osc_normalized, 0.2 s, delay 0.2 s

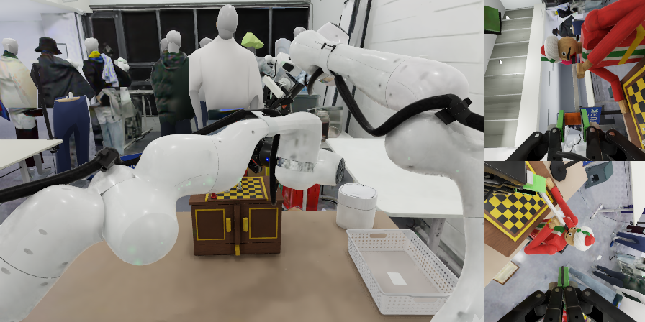R 730 -98 430, 31 58 -76, 46 61 65, 1. L 629 -8 344, 68 74 -2, -1 -1 -100, 23. Camera -309 -22 623, 94 0 -33, 0 -100 -1

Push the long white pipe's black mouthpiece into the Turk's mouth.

[0.000, 0.000, 0.000, 0.000, 0.000, 0.000, 0.98, 0.032, 0.003, -0.001, 0.000, 0.000, 0.000, 1.00]
